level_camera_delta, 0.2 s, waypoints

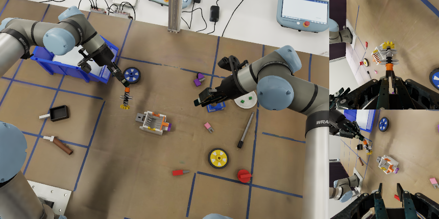R 130 722 257, -66 74 -14, 72 67 16, 38. L -158 799 371, 52 70 -49, -35 70 62, 9. Camera 972, 0 95 31, 100 0 0

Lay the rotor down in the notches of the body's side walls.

R500500500500500500501 L569510468467492532491
